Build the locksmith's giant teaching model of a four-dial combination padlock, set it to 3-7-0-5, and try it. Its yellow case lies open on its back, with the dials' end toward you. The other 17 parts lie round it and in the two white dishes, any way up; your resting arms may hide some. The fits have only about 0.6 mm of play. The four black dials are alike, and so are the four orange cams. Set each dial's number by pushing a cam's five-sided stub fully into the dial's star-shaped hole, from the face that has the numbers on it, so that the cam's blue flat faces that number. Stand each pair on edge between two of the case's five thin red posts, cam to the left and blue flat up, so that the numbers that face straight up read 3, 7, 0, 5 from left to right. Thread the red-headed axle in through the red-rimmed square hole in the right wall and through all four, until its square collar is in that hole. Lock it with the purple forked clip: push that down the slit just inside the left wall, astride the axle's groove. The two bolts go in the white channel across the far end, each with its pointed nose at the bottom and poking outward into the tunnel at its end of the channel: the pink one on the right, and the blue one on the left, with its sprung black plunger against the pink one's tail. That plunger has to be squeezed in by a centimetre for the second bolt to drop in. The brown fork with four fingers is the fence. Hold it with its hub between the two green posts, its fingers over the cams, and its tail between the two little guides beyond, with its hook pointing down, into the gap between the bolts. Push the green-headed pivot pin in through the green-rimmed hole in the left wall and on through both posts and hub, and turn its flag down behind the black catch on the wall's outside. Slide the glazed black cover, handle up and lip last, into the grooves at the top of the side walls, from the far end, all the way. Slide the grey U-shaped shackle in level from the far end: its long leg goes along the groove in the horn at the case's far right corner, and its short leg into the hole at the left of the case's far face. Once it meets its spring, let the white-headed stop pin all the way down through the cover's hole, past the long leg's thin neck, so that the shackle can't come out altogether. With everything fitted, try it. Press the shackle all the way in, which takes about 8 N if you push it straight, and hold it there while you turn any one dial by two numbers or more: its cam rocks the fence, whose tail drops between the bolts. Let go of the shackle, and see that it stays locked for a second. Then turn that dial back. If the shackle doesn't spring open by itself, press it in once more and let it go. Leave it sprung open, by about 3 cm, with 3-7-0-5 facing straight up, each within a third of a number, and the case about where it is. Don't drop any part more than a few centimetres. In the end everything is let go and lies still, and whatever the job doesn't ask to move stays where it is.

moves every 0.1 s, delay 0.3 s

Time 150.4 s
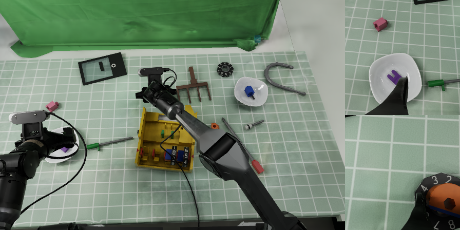C564 R484709380501584554599492510054 L416670319492577563599503510076

R501482488
R501476484
R499481488
R498488492
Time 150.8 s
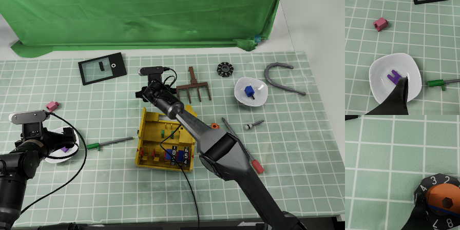C564 R484708379501584554599492510054 L416670319492577563599503510076

R498495495
R499499496
R499498497
R499498497
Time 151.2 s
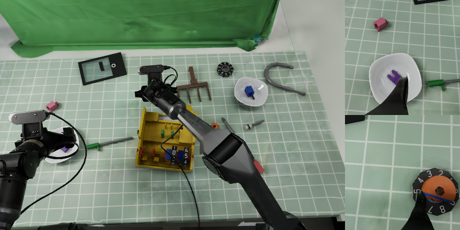C564 R484703377500584554599493510054 L416670319492577563599503510076

R499498498
R500497499
R500498500
hold
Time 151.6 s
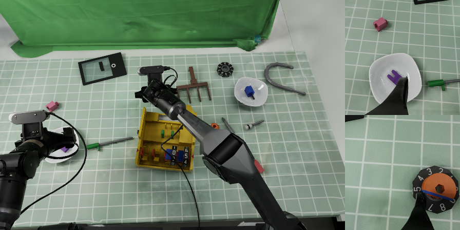C564 R484703376501585553599493510054 L416670319492577563599503510076

hold
hold
hold
R512496495 L511498509499503500505
